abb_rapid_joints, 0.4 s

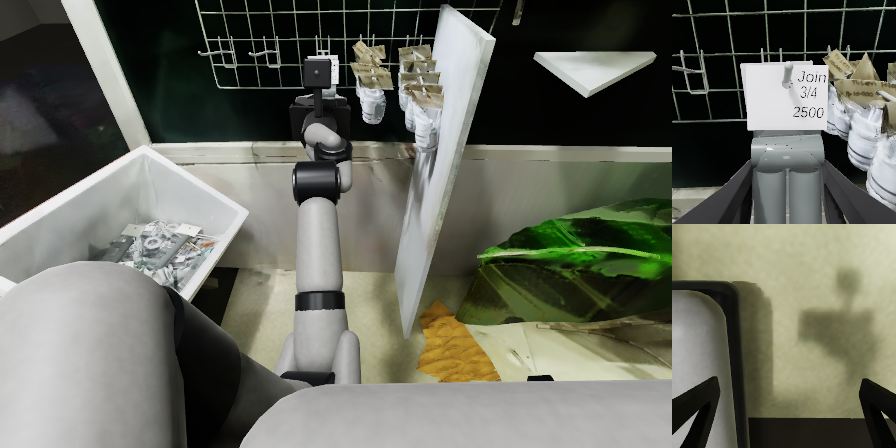R joints 56 32 18 -136 13 69 -3, 189 -301 280, 14 -9 -99, 1 -100 9, 89. L joints 7 -18 -11 -119 -22 28 -6, 674 88 725, 100 -7 3, -7 -100 -1, 41. Torso joints 280. Base. Camera 64 64 1012, 70 1 -72, -1 -100 -2
T_ROB_R: MoveAbsJ [55.5,31.6,17.7,-136.4,13.3,68.5,-3.3], vmax, fine, tool0;
T_ROB_R: g_MoveTo 89.3;
T_ROB_L: MoveAbsJ [7.2,-17.5,-11.3,-119.3,-22.3,27.9,-5.7], vmax, fine, tool0;
T_ROB_L: g_MoveTo 41.4;
Set_torso [280.0];
Set_base [0.0,0.0,0.0];

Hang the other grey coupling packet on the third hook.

T_ROB_L: MoveAbsJ [5.6,-18.6,-7.6,-110.6,-20.7,14.0,-5.7], vmax, fine, tool0;
T_ROB_L: g_MoveTo 0.0;
